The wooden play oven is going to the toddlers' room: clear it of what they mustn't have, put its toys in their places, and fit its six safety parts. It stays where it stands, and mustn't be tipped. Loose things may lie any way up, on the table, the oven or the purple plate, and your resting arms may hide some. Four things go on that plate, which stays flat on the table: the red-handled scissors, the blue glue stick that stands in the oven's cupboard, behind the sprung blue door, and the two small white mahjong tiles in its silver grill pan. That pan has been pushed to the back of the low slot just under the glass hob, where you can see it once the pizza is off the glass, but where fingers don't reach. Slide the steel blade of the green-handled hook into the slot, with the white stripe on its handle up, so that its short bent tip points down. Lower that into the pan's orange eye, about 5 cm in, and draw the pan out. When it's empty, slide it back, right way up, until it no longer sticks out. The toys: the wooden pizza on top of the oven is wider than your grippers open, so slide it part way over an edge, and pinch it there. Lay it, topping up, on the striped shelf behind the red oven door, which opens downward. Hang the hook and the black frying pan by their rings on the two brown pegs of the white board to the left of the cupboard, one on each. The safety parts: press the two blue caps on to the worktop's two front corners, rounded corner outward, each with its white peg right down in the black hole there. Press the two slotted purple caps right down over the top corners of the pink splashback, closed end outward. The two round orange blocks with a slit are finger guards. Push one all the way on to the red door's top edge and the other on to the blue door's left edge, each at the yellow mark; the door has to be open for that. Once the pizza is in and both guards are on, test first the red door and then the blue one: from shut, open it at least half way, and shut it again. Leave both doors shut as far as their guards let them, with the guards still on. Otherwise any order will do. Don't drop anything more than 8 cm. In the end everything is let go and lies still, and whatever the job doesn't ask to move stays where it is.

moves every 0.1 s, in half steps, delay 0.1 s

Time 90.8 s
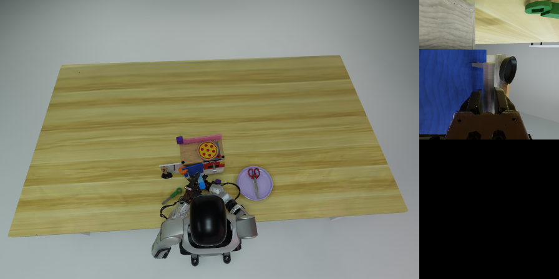C563 R470798349413516547453500412010e536777294 L491754338550459576422441520022e447774264

R492500498
R492500498
R494500500
R494500498
R494500498
R494500498
R494500498
R494500498
R494500498
R494500498500498500521
R494500498500498500521
R494500500500498500517
hold
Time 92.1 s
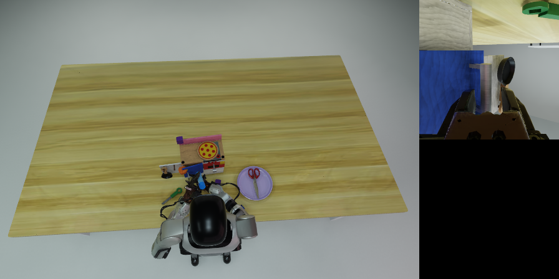C563 R469798349413517546453500411030e536777294 L491754338550459576422441520022e447774264

hold
hold
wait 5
R512496493
R527494485
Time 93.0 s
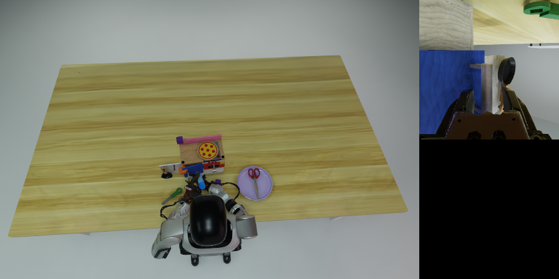C563 R469798349413517546454501411030e537777293 L491754338550459576422441520022e447774264

R550506466
R566522453
R581486444518490493513
R587446442537478486513
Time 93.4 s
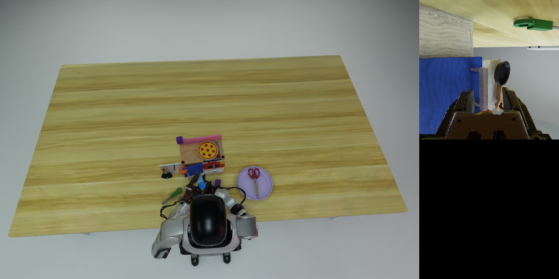C563 R480801341413519545455502411035e546776287 L491754338550459576422441520022e447774264

R577396450555466479507
R560372457561462477500
R554358465563464475500
R556360467561464473500
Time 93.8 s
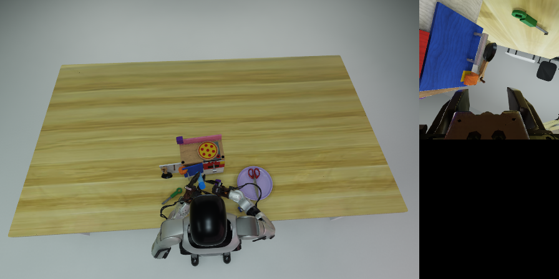C563 R492782333407519530479539410042e563768283 L491754338550459576422441520022e447774264

R556362469559466473500
R556362471559466475500
R549372474555468479500
R547384478551470482500
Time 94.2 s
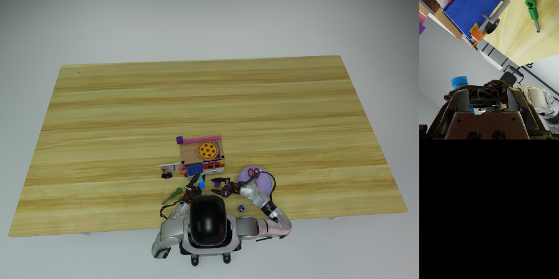C563 R502761326405528517507568427042e574754284 L491754338550459576422441520022e447774264

R539404486541478486500
R535418490535482488500
R526440495524488491500
R520456499518492495500
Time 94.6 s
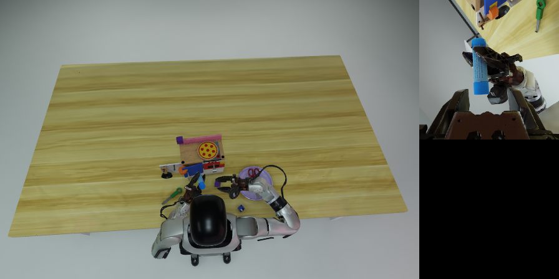C563 R507748323406532510522581445042e578745285 L491754338550459576422441520022e447774264

R504478504510498498500
R488492509
R463508512
R445522515498506498500
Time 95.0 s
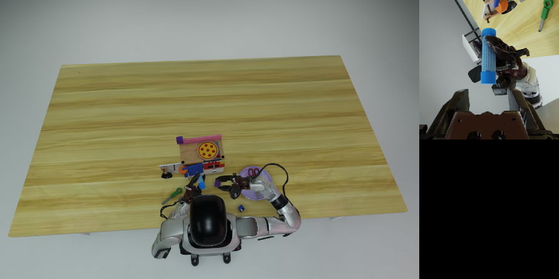C563 R505745323405531509523584450042e577744288 L491754338550459576422441520022e447774264

R443528515496506496500
R451530516496508496500
R469526515496508496500
R481520515498506496500
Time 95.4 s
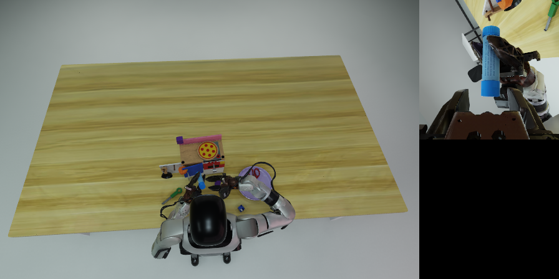C563 R494748323405531508523583449042e575747295 L491754338550459576422441520022e447774264

R493510514498506496500
R501504512500506498500
R505502512500506498500
R505500512
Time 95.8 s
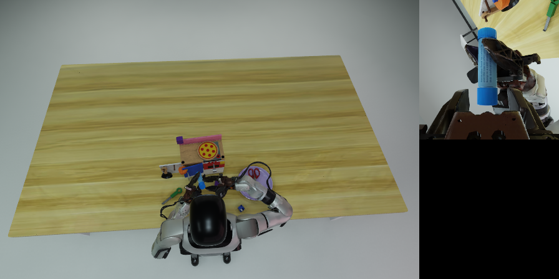C563 R493750324406533508524582449042e573748297 L491754338550459576422441520022e447774264

R507500512
R507500512500506500500
R506498510
R504498506
